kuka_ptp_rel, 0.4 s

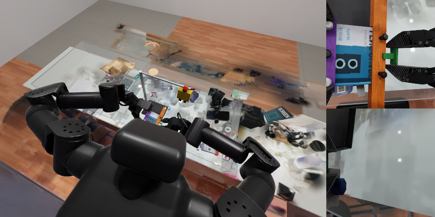R joints -60 -34 83 -118 138 -50 -10, 358 96 55, 13 65 -75, -99 4 -14, 30. L joints -51 75 -66 -139 15 52 -47, 356 202 95, 15 -30 -94, -99 1 -16, 85. Camera 22 -66 894, 46 21 -86, 41 -91 0

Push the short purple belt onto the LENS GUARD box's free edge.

R: PTP_REL {A1 -0.09, A2 1.11, A3 -0.24, A4 0.37, A5 -0.41, A6 -0.83, A7 0.49}
R: GRIP(0.0)
L: PTP_REL {A1 1.23, A2 0.49, A3 0.70, A4 1.44, A5 1.78, A6 -3.79, A7 1.41}
L: GRIP(44.2)
